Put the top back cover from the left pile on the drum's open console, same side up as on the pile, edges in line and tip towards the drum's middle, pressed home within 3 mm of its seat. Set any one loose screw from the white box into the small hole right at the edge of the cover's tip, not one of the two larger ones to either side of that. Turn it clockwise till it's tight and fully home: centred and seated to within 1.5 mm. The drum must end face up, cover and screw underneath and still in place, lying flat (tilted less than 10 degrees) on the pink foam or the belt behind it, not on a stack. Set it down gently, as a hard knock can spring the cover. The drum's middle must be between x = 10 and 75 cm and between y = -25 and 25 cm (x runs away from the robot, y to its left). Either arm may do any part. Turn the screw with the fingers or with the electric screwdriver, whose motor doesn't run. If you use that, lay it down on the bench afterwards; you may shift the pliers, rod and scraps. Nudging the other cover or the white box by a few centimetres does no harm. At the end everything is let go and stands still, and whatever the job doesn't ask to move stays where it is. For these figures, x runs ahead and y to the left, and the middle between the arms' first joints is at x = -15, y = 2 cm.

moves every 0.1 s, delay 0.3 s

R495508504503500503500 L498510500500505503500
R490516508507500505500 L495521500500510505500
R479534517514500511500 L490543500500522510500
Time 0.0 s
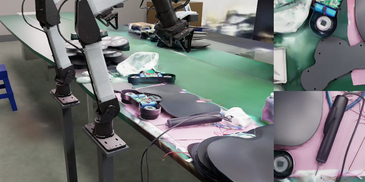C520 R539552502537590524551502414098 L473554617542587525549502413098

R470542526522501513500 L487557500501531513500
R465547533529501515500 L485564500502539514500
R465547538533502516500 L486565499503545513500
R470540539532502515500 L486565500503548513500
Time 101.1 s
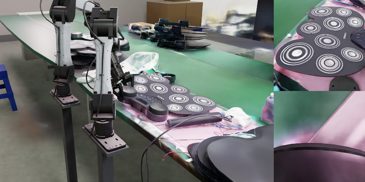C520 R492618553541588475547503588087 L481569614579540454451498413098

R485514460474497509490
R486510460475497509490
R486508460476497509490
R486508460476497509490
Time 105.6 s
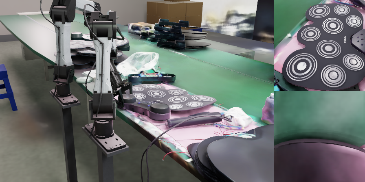C520 R491626550545584471541509591088 L481569614579540454451498413098

R514478532521509486500
R510472531519509486500
R501456531517508488500
R492443530515507490500
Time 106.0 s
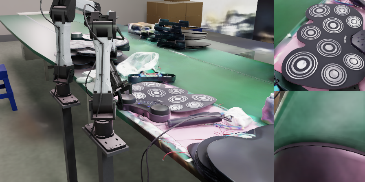C520 R490626549544585470540512591097 L481569614579540454451498413098

R497431518518507493500
R505425504522508495500
R514426497524509495500
R518431497525509495500
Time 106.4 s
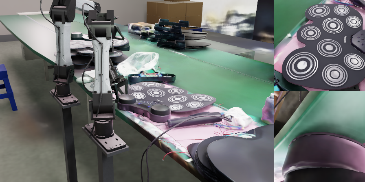C520 R483618550540586467535519592097 L481569614579540454451498413098

R519450500521510493500
R521465504518511492500
R522477512518512489500
R524482518519513487500
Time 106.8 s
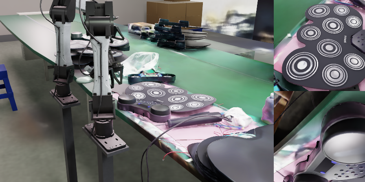C520 R480601543532591473530517594097 L481569614579540454451498413098

R524483522521514486500
R525483525522514485500
R526484526523514484500
R526484526523514484500
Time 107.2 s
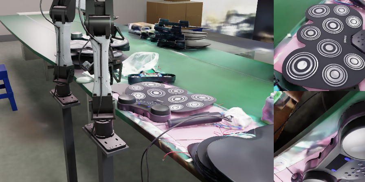C520 R479598539528591470527523594097 L481569614579540454451498413098

R525485526522514484500
R522489526520513484500
R519493525516511485500
R516495522514509487500
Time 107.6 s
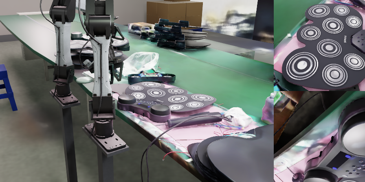C520 R480595539527593474530518594097 L481569614579540454451498413098

R514496518511507489500
R511497512507506491500
R508497507505505494500
R505498503502503496500
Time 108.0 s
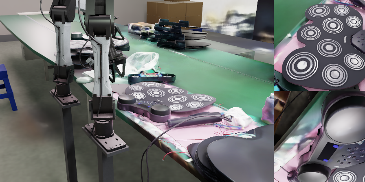C520 R482594543532593480535508593097 L481569614579540454451498413098

R503501500
hold
R500502498
R499502498
